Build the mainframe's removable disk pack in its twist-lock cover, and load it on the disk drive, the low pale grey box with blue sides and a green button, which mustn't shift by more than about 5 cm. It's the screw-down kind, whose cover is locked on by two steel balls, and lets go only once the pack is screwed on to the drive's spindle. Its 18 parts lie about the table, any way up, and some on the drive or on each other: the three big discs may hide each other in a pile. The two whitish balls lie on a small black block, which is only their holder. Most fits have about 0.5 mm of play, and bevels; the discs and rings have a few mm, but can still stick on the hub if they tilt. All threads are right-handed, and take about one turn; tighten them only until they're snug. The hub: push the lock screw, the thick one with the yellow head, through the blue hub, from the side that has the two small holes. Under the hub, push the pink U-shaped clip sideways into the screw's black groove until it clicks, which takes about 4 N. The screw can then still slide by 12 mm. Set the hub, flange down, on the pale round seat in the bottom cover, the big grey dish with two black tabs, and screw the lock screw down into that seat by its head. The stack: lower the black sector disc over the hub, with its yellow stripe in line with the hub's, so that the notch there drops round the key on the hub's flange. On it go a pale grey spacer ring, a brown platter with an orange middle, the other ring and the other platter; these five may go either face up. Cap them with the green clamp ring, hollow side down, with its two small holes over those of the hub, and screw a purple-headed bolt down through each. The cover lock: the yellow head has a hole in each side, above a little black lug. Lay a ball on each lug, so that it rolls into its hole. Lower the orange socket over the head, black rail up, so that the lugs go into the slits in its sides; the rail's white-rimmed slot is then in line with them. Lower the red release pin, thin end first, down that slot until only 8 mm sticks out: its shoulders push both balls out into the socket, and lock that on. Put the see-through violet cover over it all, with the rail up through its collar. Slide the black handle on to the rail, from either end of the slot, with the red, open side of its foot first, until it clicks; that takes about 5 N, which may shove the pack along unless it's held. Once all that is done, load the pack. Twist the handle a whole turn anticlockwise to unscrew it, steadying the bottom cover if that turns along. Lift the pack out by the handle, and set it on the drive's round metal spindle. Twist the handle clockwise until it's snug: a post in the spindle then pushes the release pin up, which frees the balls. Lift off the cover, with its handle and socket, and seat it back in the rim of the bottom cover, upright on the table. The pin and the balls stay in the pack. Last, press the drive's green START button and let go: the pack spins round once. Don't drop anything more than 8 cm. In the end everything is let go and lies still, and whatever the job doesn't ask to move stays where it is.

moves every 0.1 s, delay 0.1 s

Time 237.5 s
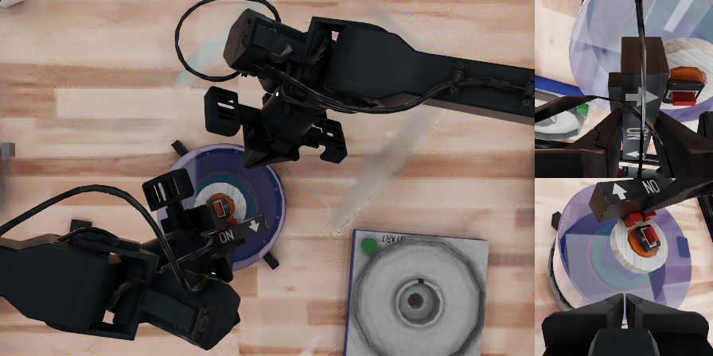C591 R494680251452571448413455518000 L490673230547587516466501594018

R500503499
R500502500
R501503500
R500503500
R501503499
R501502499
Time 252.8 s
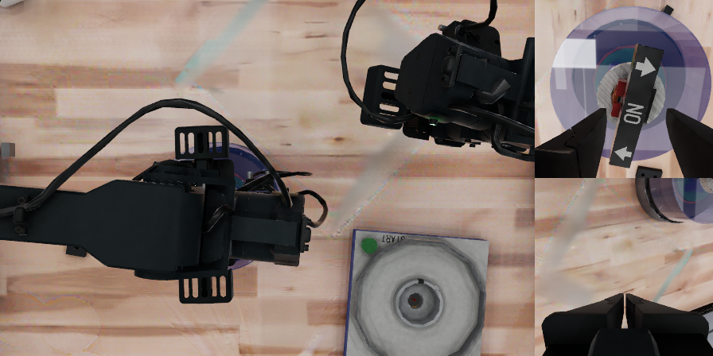C591 R537654265467594509407466512000 L485666238507600499480501402039

L501504500500499501500
L500508500500499503500
L500510500500500503500
L499511500500500503500
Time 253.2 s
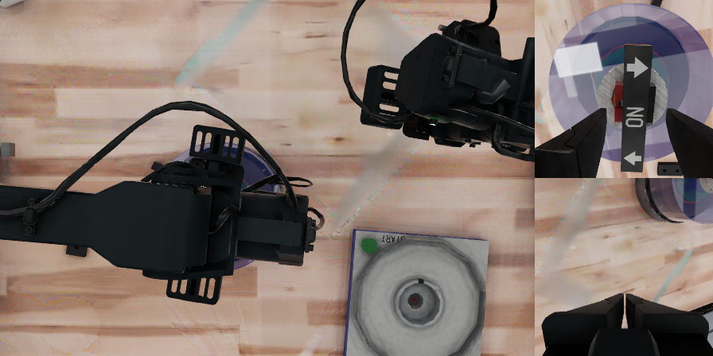C591 R537654265467594509407466512000 L485668238504600500483500401039

L500511500501500504500
L500511499501500504500
L500506500500500502460
L500502500500500501460
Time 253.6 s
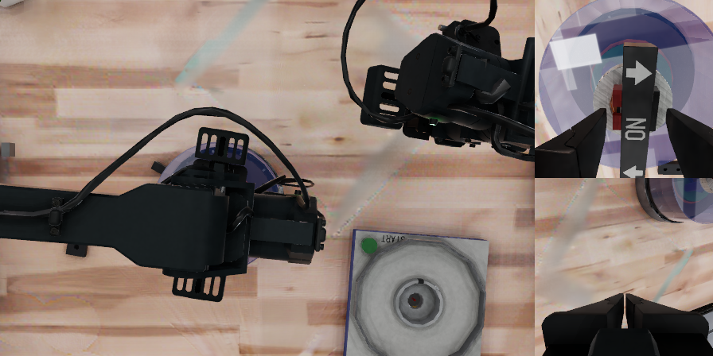C591 R537654265467594509407466512000 L485672238500600500483500401026

L500500500500500500474
L500500501500500500483
L500500500500500500483
L500500500500500500483
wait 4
L500500500499485500490
L500501500499469500490
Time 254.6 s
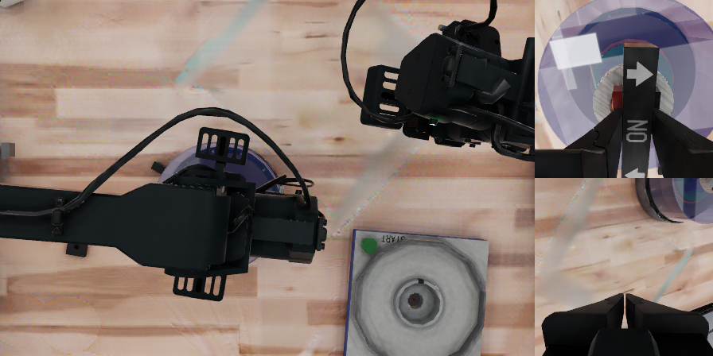C591 R537654265467594509407466512000 L485672238500600500488500401018

L500502500499476500490
L500501500500492500490
hold
hold
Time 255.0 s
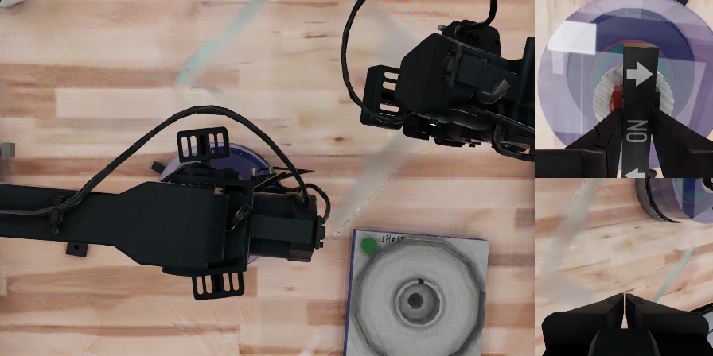C591 R537654265467594509407466512000 L485672238501600500510500401018

L500500500
hold
hold
hold
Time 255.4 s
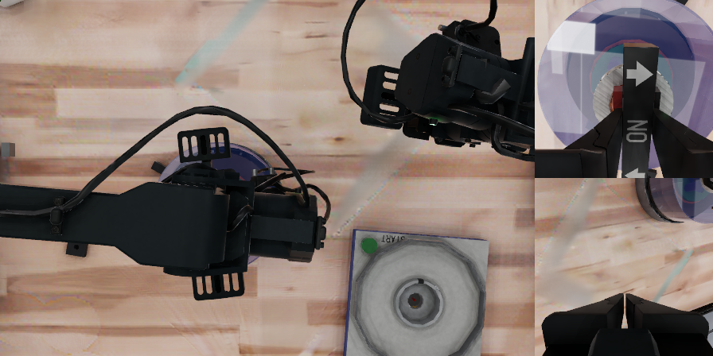C591 R537654265467594509407466512000 L485672238500600500510500401018

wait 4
L500500500500500500522
L500500500500500500522
L500500500500500500518
hold
hold
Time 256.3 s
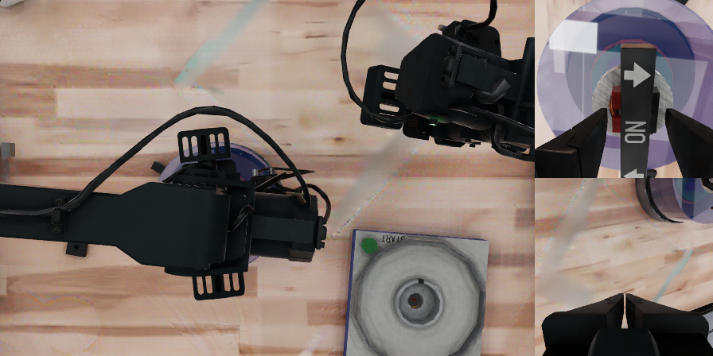C591 R537654265467594509407466512000 L485672238500600500510500401038

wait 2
L500491500500500498500
L500483500500500496500
L502474501499500493500
L505470503499499490500
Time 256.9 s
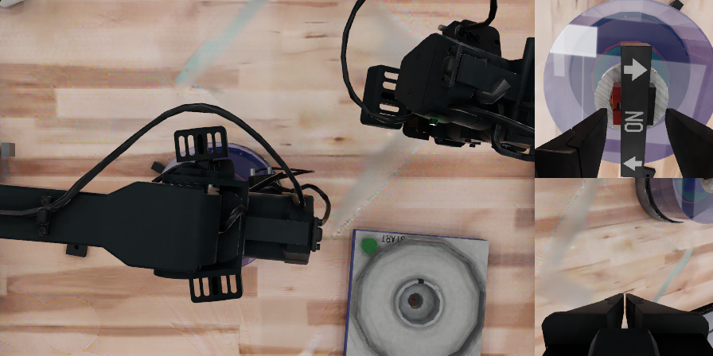C591 R537654265467594509407466512000 L485666238505600500510499401038

L504475524499493490500
L501481544500487491500
R489499498504491502514 L494492560500483493500
R477498495508481505507 L488498563500481495500
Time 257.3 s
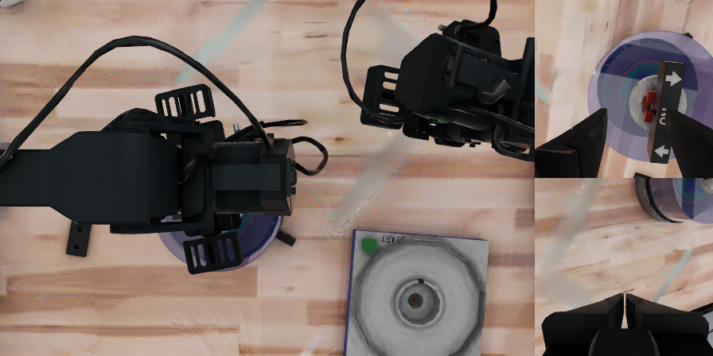C591 R536654265466594509407465510003 L485658252517598501525497403038

R461499489514469507513 L483499564501480494500
R451499486518462509508 L481495563502481493500
R445502481521457510521 L478490559502481492500
R444503477524455510515 L475489557503482492500
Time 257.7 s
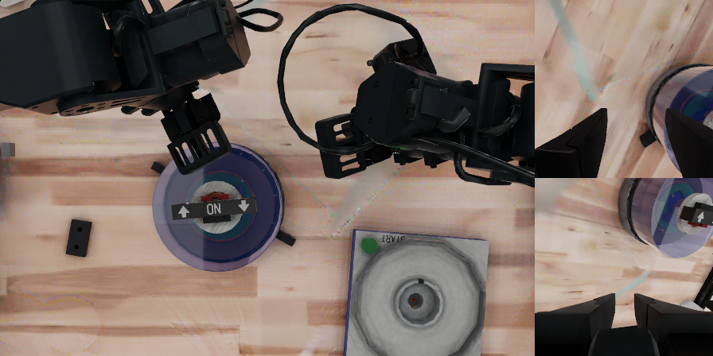C591 R518654260450587507421458456022 L477657278525596509550496414038

R445507471526455510522 L477491545503485493500
R447510469528455510515 L479492536503488494500
R451514467529458510509 L489495517501494497500
R454517465528460510500 L497499505
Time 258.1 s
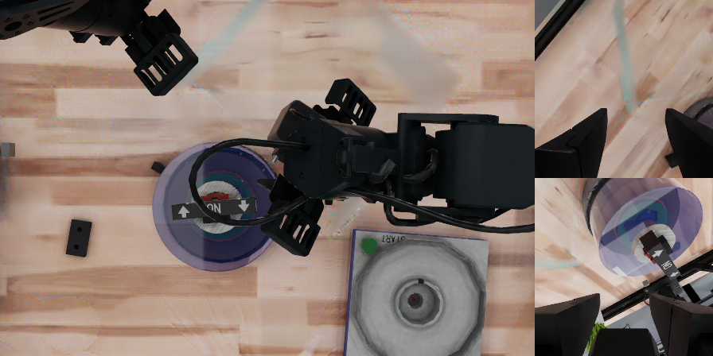C591 R497659247436577500472476407044 L469654293530594518564494424038

R464517468523468508500
R473516474520475506500
R486508486511487504500
R496503495503496501500
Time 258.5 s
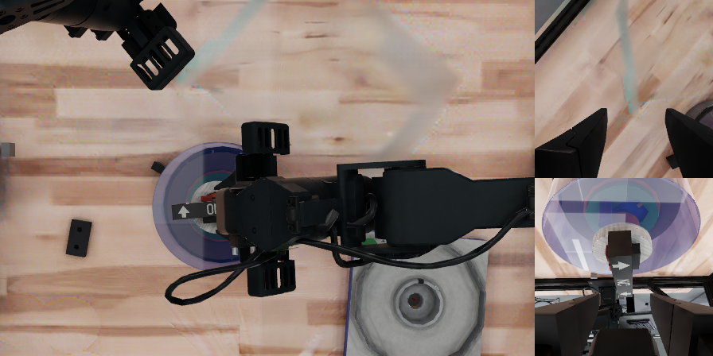C591 R485665237430571493511501401044 L470654292530594517564494423038

hold
hold
hold
hold
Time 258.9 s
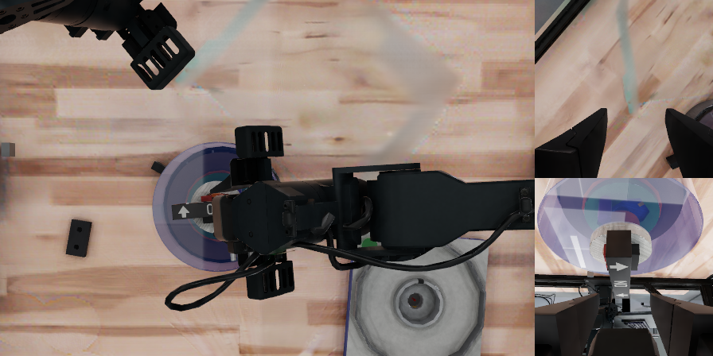C591 R486665237430572494509499400044 L470654292530594517564494423038

R496507500
R492513501
R492515501
R494513501
R496509500
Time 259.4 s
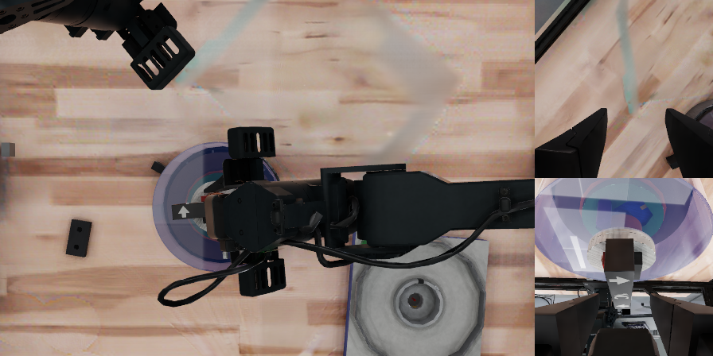C591 R483670238430571494509500400044 L470654292530594517564494423038

R497508499
R498505500
R499502500
R500501500501499500460
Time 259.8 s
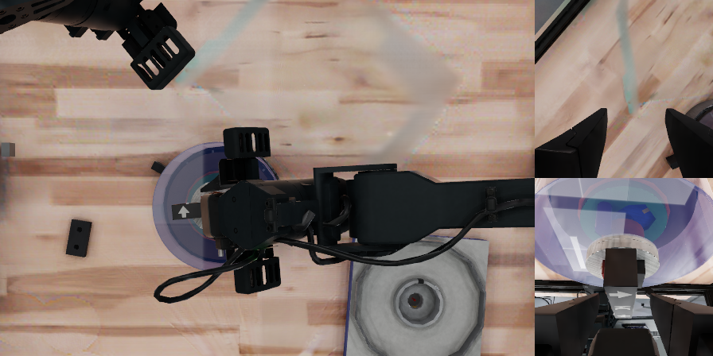C591 R482672238430572494509500400044 L470654292530594517564494423038

R500500500501499500460
R500500500500500500470
R500500500500500500483
R500501500500500500483
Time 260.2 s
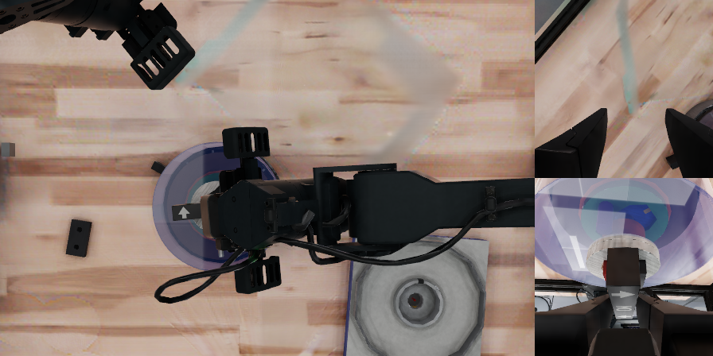C591 R482672238430571494509500400018 L470654292530594517564494423038

R500501500500500500483
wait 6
R501492500
R501483500
R500477500
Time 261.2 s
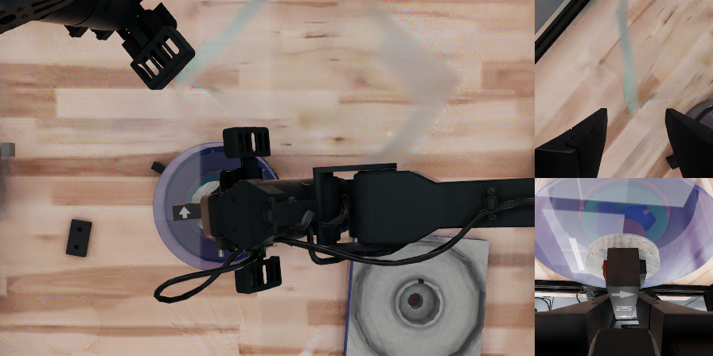C591 R483671238432573494509500400018 L470654292530594517564494423038

R500473500
R500480499
R499486500
R498492500
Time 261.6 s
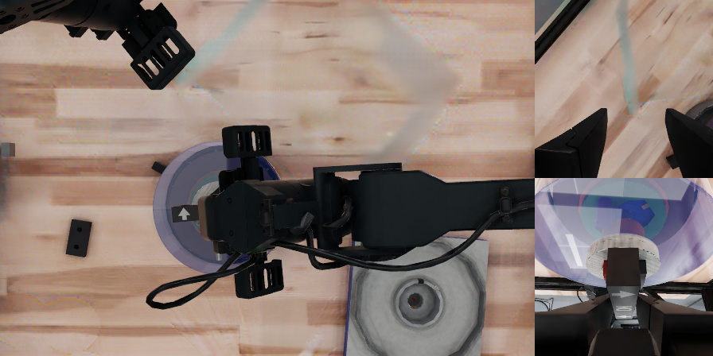C591 R483666237432573494509500400018 L470654292530594517564494423038

R498492500
R498492500
R498491500
R499494500
R500497500
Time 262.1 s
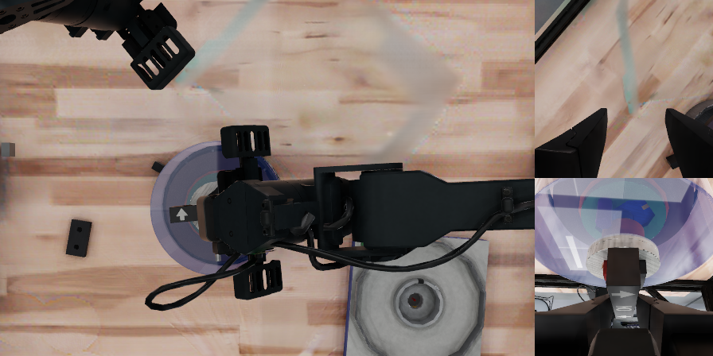C591 R482664237431572493509500400018 L470654292530594517564494423038

hold
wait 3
R501489501
R501479500
R514473489501489500490
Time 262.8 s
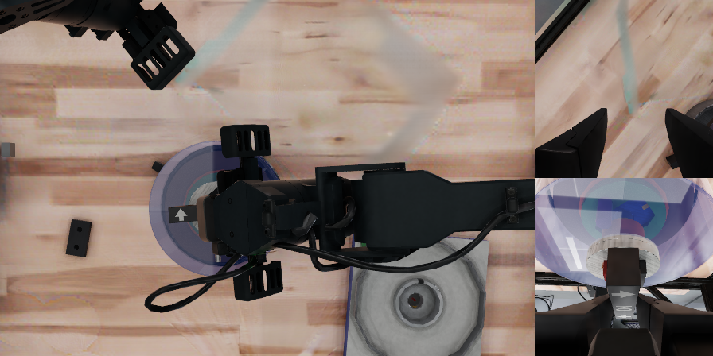C591 R482660237431572493509500400018 L470654292530594517564494423038

R527475480501479499490
R542489467501466499490 L509504491501504500500
R551502462501459499490 L518509481502507500500
R556509461502456499490 L527516467503512499500
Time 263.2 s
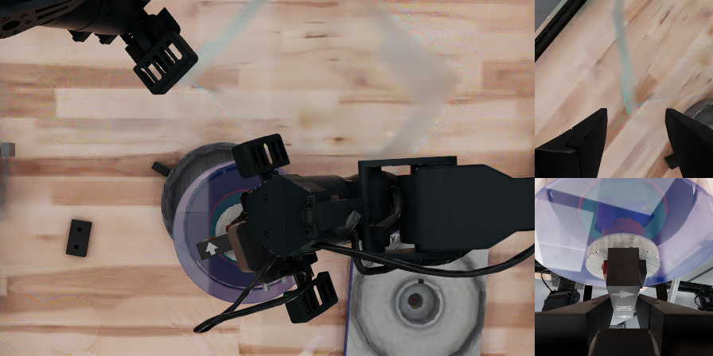C591 R497654227440573466548499412018 L473655288531594516559494420038

R558509464502457499490 L532520459503515499500
R560506466501458499490 L534522449504517498500
R562505468500458499490 L533522445506517497500
R563503471500459499490 L529522441507517495500
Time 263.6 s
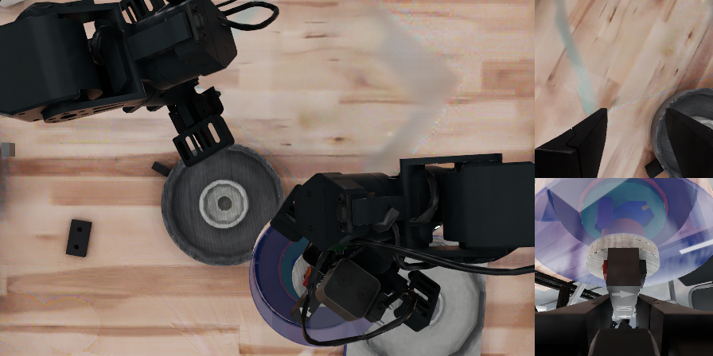C591 R521655213469573439589499454018 L486664269537592514539498408038

R564501473500459499490 L526520439508516492500
R564498475500460500490 L525515438508515487500
R565496476499462499490 L526509438508514483500
R551508483499471499490 L531503440506511480500
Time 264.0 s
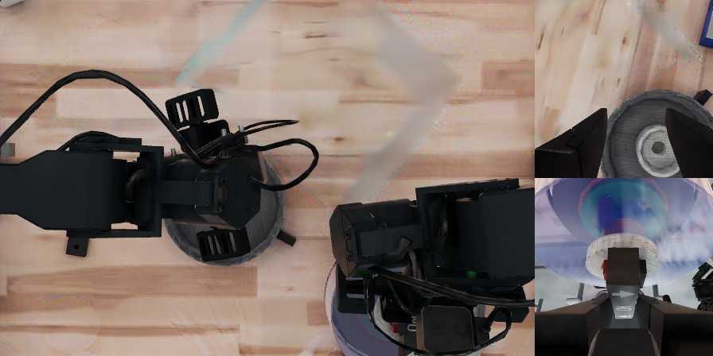C591 R546653203507572431600499509018 L497670244554583514518505402038

R538519487499478499490 L536498441504509478500
R518526494500490499490 L539496443501507479500
R506526498500497499490 L539497444500506481500
R501515499 L537498444499506484500
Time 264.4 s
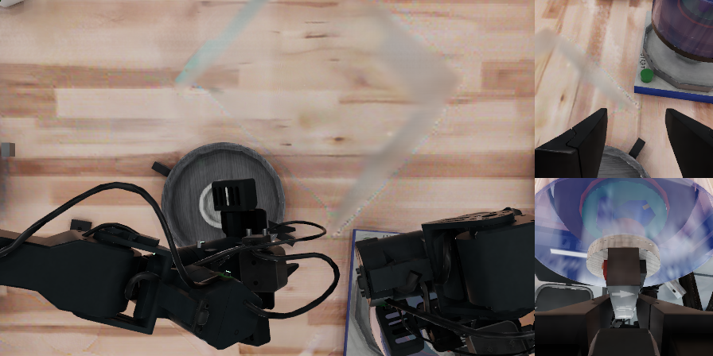C591 R556661200519571433596499527018 L512669221577563509508504400038

R501506499 L535500444498506486500
L527503453498505490500
L520504462498503492500
L510502480499502496500
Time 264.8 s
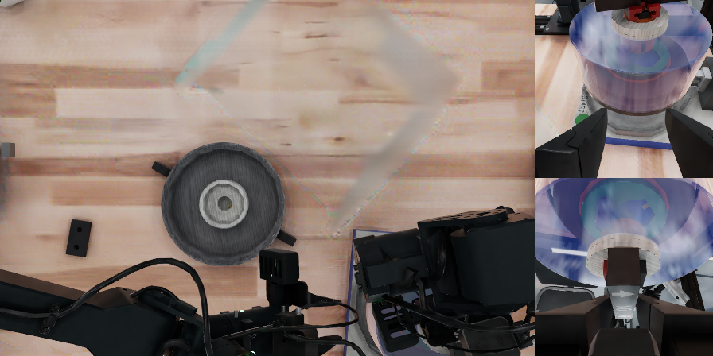C591 R556663200519572433596499527018 L524670202586551502502501400038

L503501494
hold
hold
hold
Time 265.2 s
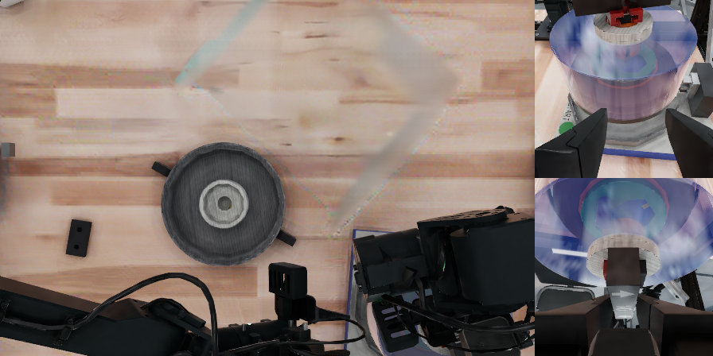C591 R556663200520571433596499527018 L525671200587550501501501400038

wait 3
R500502500501500500490
R500503500501499501490
R499504500501499502490
R499505501502499502490
R499504500
R500503500501500501490
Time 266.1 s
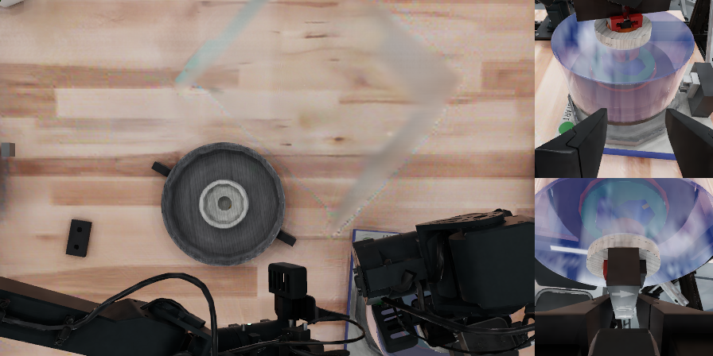C591 R556665200520573434596499528018 L525671200587550501501501400038

R500504500501500502490
R499504500502499502490
R499504500502499502490
R499504501
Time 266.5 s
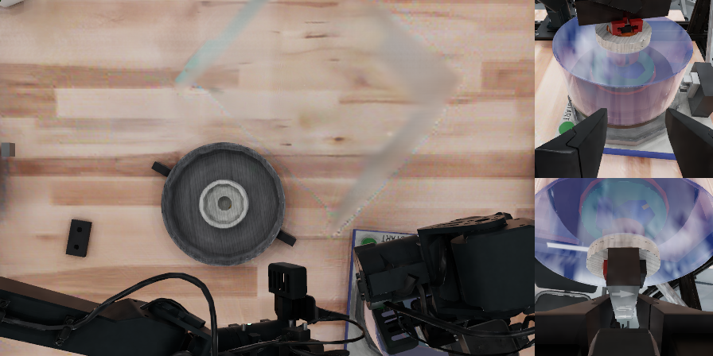C591 R556666200519574436596501529018 L525671200587550501501501400038

R500505501
R500504500
R500504500
R499504500
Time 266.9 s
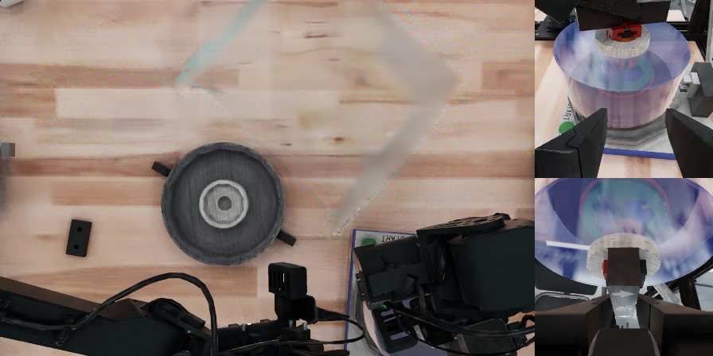C591 R556668200519575436596501529018 L525671200587550501501501400038

R499504501
R500503500
R500504500
R499504501
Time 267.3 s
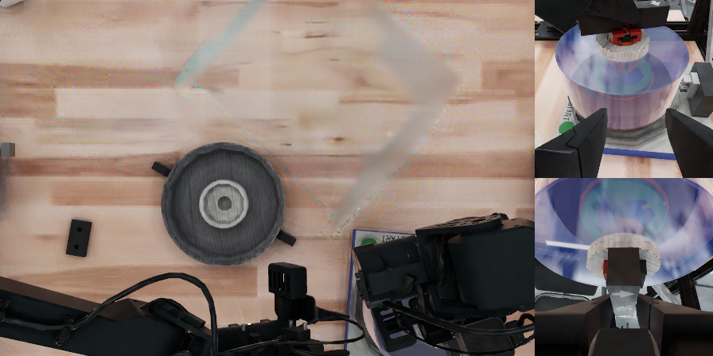C591 R556669200518575436596502529018 L525671200587550501501501400038

R499505501
R500505500
R500506500
R500506501
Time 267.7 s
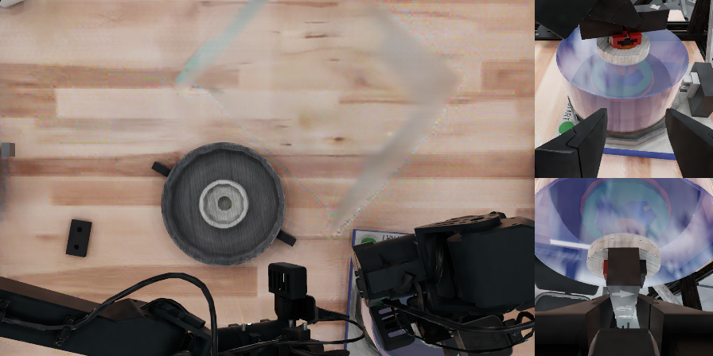C591 R556670200518574435596503529018 L525671200587550501501501400038

R500506501
R501506501
R500500500500500500490
hold
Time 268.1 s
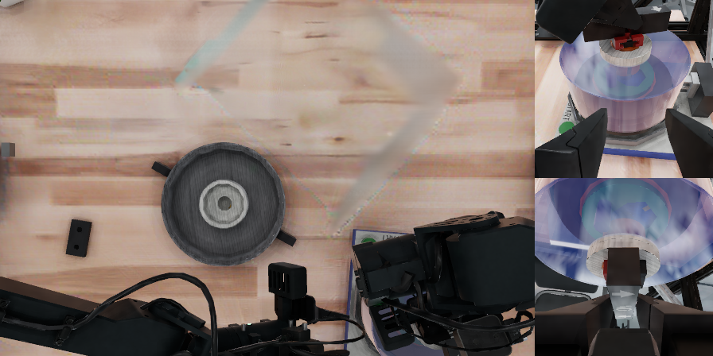C591 R556670200518573434596503529018 L525671200587550501501501400038

R500502501
R500502501
R500502501
R499502501500500500523
R500502501500500500523
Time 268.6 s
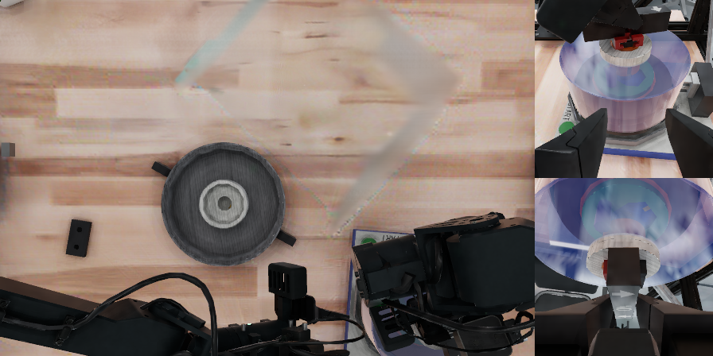C591 R556670199518574435596503529020 L525671200587550501501501400038

R500501501501500500519
hold
hold
hold
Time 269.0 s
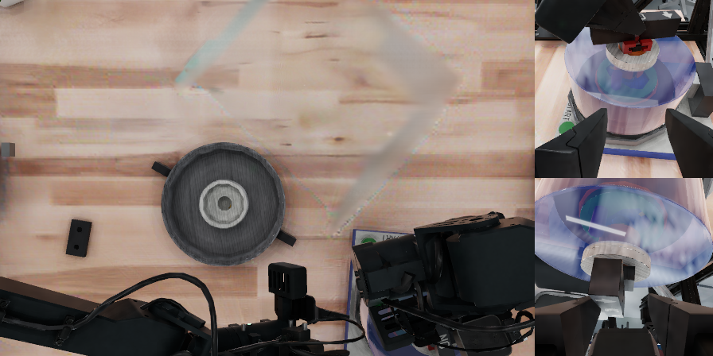C591 R556671200518574435596503529040 L525671200587550501501501400038

hold
R500501502513501503500
R499502504527501507500
R498501506535502509500
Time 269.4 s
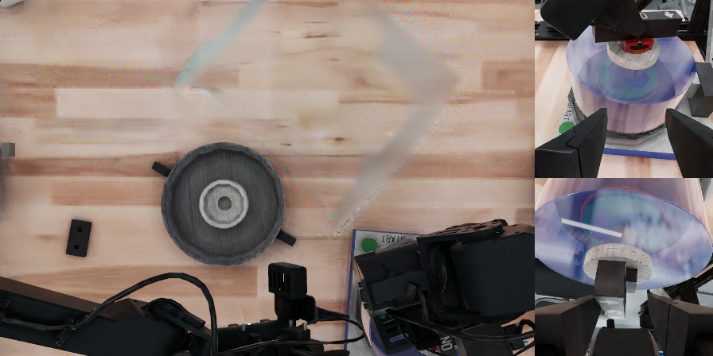C591 R556671200514585449595502530040 L525671200587550501501501400038

R498500506534502509500
R498500506534502509500
R497500507534502509500
R498499504520501505500
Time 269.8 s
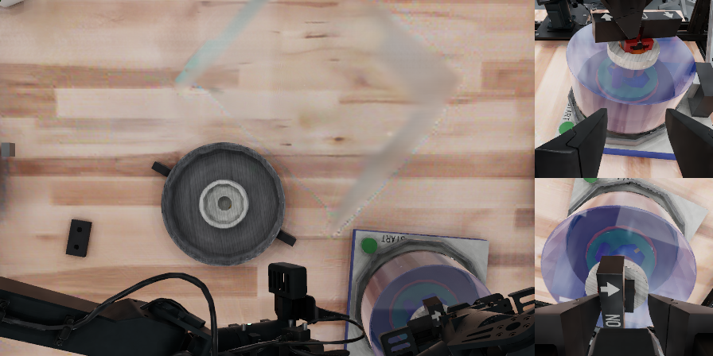C591 R555672203502600495595499530040 L525671200587550501501501400038

R499499501507500502500
R500500500500500500461
R500500500500500500461
R500500500500500500474
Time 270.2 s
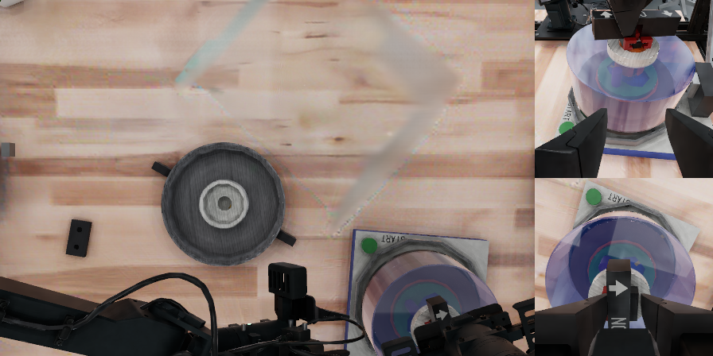C591 R555672204501600501595499530018 L525671200587550501501501400038

R499500500500500500484
R500500500500500500484
R500500500500500500484
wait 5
R500500500499522500490
R500500500499545500490
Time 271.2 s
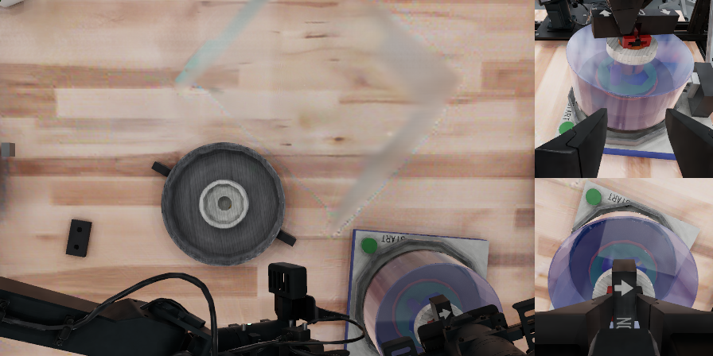C591 R555672204501600501597499523018 L525671200587550501501501400038

R500500500498557500490
R500499500498556500490
R500501500498555499490
R499502499497556500490
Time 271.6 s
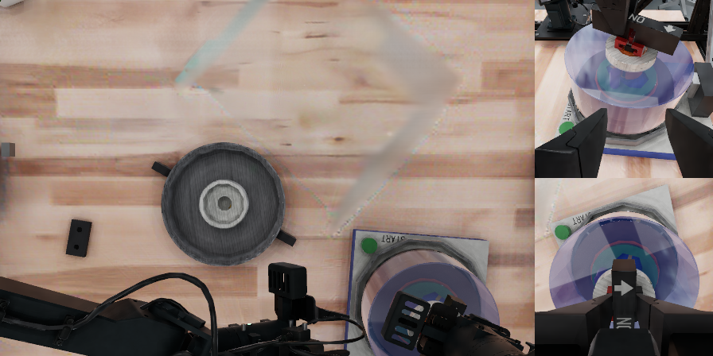C591 R555672204501600502584500446018 L525671200587550501501501400038

R500503500498556500490
R500502500498556499490
R500501500498556499490
R500500500498556499490
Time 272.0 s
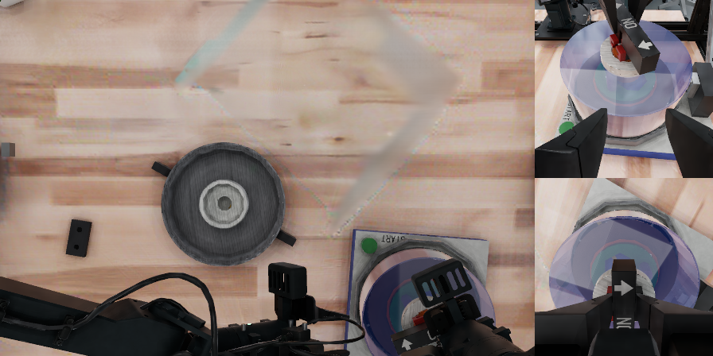C591 R555672203501600500521500402018 L525671200587550501501501400038

R500500500498556499490
R500500500499556499490
R500501500498556500490
R499502500498556500490
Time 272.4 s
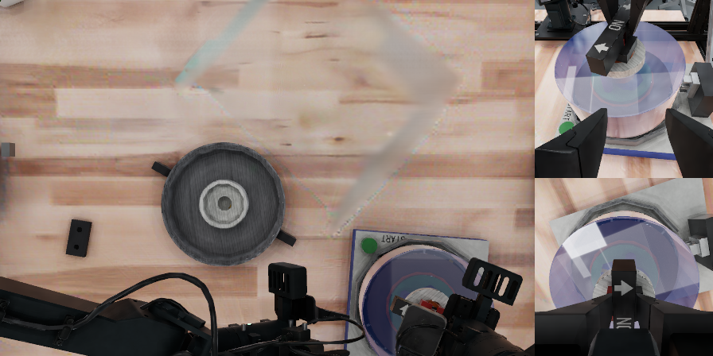C591 R555673203501600501446501416018 L525671200587550501501501400038

R499503500498556500490
R499502501498556499490
R501501501498556499490
R501500500498556499490
